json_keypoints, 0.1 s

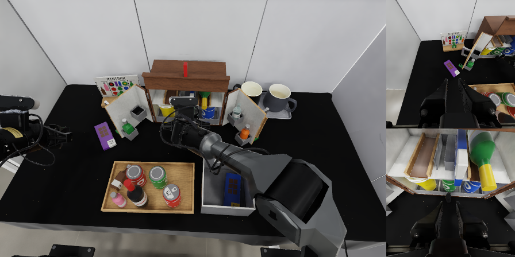R 428 -22 93, 70 1 -72, 3 -100 1, 27. L 296 297 222, 68 -2 -73, -3 -100 0, 23. Camera 21 -49 638, 57 1 -82, 2 -100 0
{"right": {"points": [344.5, -23.5, 179.2, 427.1, 1.7, 92.7, 428.6, -45.4, 93.2]}, "left": {"points": [214.0, 299.1, 310.2, 295.1, 275.5, 222.3, 296.4, 318.4, 222.4]}}

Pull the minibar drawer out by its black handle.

{"right": {"points": [343.6, -20.4, 181.2, 426.7, 6.9, 95.6, 429.1, -41.0, 96.1]}, "left": {"points": [213.9, 299.0, 310.0, 294.9, 274.9, 222.0, 296.3, 318.9, 222.2]}}
